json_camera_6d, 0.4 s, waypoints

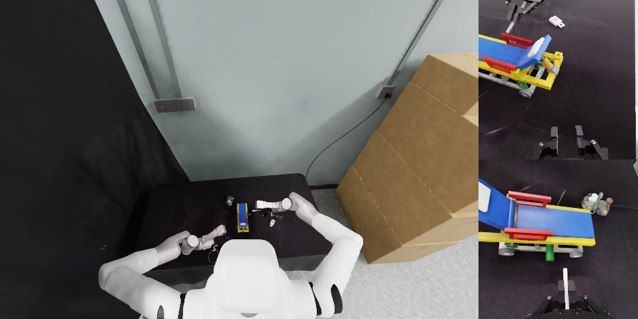R 119 329 1203, -66 31 68, 0 -91 42, 5. L -65 476 1096, 72 20 66, 39 67 -63, 24. Camera 1181, -3 -67 -74
{"right": {"position": [0.119, 0.329, 1.203], "rotation": [-0.751, -0.279, -0.598, 0.004, -0.908, 0.418], "gripper": 0.005}, "left": {"position": [-0.065, 0.476, 1.096], "rotation": [0.567, -0.715, -0.409, 0.392, 0.671, -0.629], "gripper": 0.024}}

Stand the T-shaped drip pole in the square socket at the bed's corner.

{"right": {"position": [0.101, 0.345, 1.167], "rotation": [-0.781, 0.165, -0.602, -0.377, -0.894, 0.244], "gripper": 0.000}, "left": {"position": [-0.065, 0.476, 1.096], "rotation": [0.568, -0.714, -0.410, 0.392, 0.672, -0.629], "gripper": 0.024}}
